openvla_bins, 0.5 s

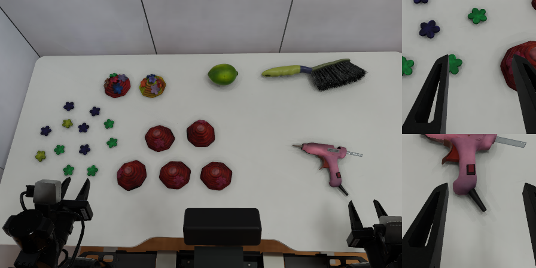R 362 161 720, 0 -75 66, 100 -6 -7, 50. L -281 112 736, 7 -65 76, 100 4 -7, 43. Camera 846, -5 -42 -91

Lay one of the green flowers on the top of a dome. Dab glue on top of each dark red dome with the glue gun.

124 109 147 85 126 133 133 133 84 166 78 129 125 112
